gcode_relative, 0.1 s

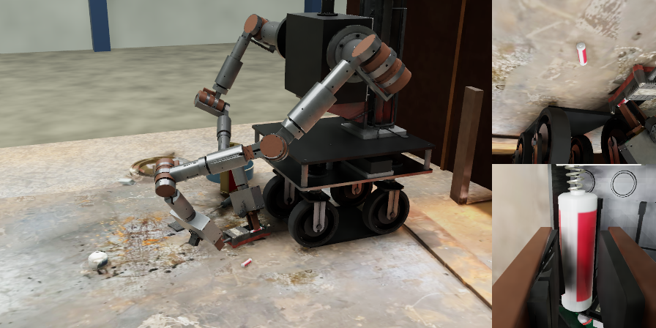R 208 -16 48, -14 43 -89, 28 -85 -45, 14. L 461 264 176, -52 -30 -80, 43 -90 6, 72. Camera 867 1671 958, -33 -88 -34, -94 35 0

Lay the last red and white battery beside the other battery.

T1 G91 G1 X-0.5 Y-1.9 Z7.5 A0.0 B0.0 C0.0 S10.0
T2 G91 G1 X0.0 Y0.0 Z0.0 A0.0 B0.0 C0.0 S71.6
